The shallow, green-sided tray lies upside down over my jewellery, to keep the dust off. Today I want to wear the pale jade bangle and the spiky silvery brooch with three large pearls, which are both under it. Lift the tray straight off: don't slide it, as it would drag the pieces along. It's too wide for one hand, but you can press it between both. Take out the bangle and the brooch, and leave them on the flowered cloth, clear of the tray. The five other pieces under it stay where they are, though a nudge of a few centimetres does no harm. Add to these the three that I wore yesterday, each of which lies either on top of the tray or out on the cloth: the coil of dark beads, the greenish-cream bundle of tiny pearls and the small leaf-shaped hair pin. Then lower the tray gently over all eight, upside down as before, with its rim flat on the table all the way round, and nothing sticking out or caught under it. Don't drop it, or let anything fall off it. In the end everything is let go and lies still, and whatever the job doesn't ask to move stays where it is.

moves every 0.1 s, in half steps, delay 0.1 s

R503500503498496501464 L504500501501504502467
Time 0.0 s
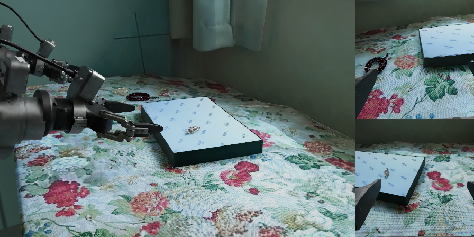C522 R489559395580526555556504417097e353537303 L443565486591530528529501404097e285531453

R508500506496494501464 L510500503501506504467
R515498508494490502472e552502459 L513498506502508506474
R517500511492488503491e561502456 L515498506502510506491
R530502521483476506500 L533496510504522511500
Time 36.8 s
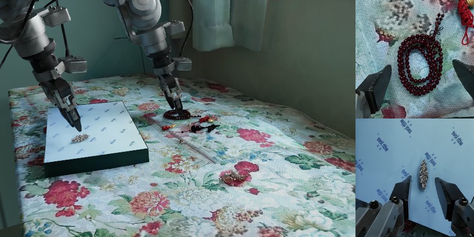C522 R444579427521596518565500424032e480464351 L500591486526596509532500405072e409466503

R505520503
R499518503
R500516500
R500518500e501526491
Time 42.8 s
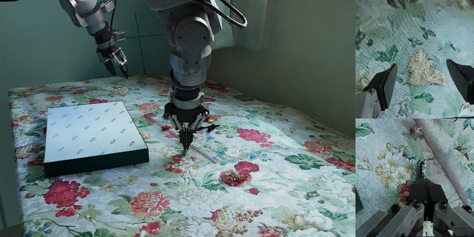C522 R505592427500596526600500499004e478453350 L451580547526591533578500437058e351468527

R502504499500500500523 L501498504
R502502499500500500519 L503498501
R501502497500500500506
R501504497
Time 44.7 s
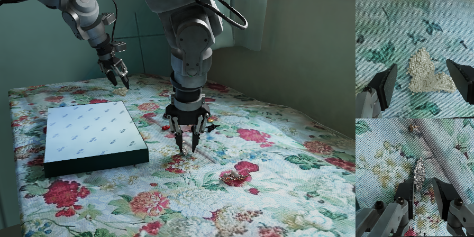C522 R505593427500597526600500500026e478453351 L452590548527590533578500437058e355471527

L497518499
L497518499
L499514498
L500508500500498500494
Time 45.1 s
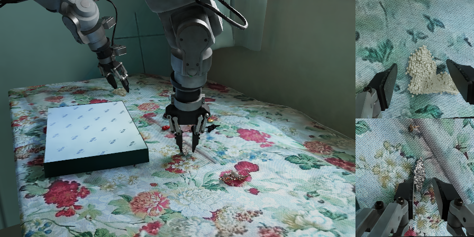C522 R505593427500597526600500500026e478453351 L451593548527591533578500437058e356472527

L500502500500498500494e498510501
L497502499500498500488e496510499
L496504499500500500488
L496504499500500500488
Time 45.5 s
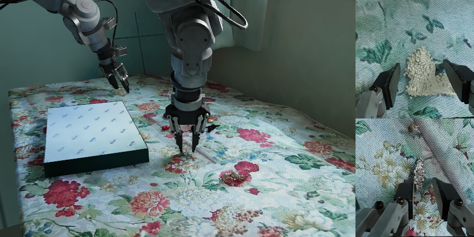C522 R505593427500597526600500500026e478453351 L452592548527590534578500438047e356473527

L496504499498500501488
L495504497499500503488
L495504497499500503488
L497504497500500500488
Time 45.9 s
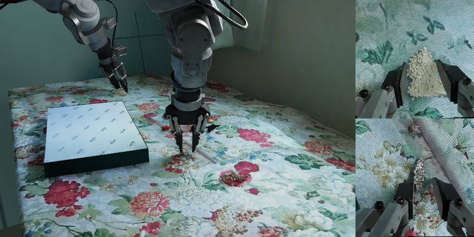C522 R505593427500597526600500500026e478453351 L452592548527590534578500438034e356473527

L495504497500500500488
L495504497501500502494
L497504497501500502494
L497504499500500500494
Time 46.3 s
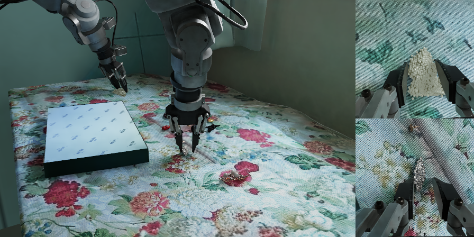C522 R505593427500597526600500500026e478453351 L452592548527590534578500438034e356473527

L497504499498500501504
L497504497
L497504497
L497504497
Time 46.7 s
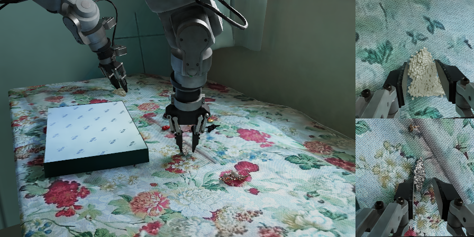C522 R505593427500597526600500500026e478452350 L452592548527590534578500438034e355473527

L497504497
L497504497
L497504497
L497504497
L497504497
L497504497
L497504497
L497504497
R500476500 L497482497
R500454500 L497460497
R496416499 L519430481501504497500
R487394498501500502500 L542412461501510496500
R461420492504500505539 L555438439501514496500
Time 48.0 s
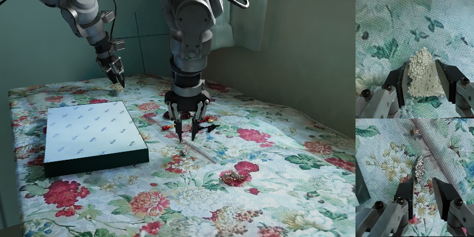C522 R504579426500597525600501499026e476446346 L452583544526591532577501436034e354471527

R442456484506502506539 L555470439501514496500
R423482473506502511529 L553490433501516497500e531516498
R448486484504500507510 L538492457501510497500e518518498
R451492485504500505500e489478485 L538492456499510498500
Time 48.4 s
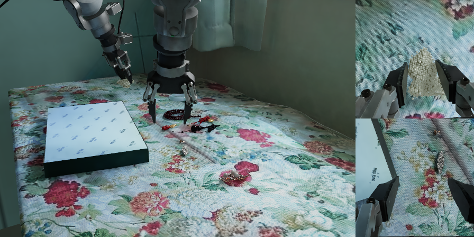C522 R493573422495596529600506498064e473439337 L460581533529591530571501429034e358471527

R440494480504500507500e488478479 L542492450499512498500
R426498470505500509500 L555490437501516497500
R449498479504500507500 L540492455501512497500
R447496480504500507500 L538490456501510497500
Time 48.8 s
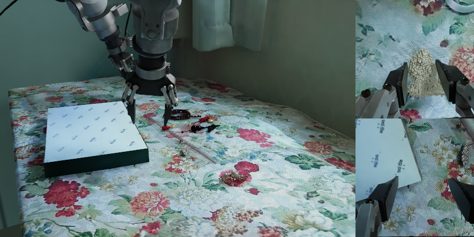C522 R481573418490594533599511498064e471437330 L467581522531591528564501423034e365472526

R440494480505500509500 L542490450501512497500
R427496472506500511500 L554490435499514496500e537518492
R447498482504500507500 L540490457499510496500e521518495
R447498482504502505500 L538492457499510498500
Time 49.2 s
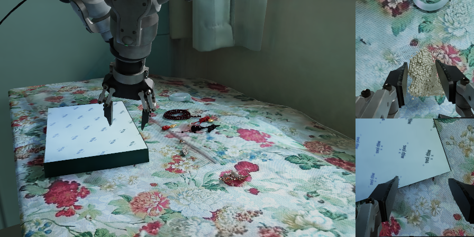C522 R471572414485592536599516498064e470437324 L473581513534591524559500419034e371474524

R440496478504502507500 L545492453501512497500
R425496471506500511500 L553490438501514497500
R449496481504500507500 L537490460501510497500
R454496484504500505500 L539490459501510497500e526514489
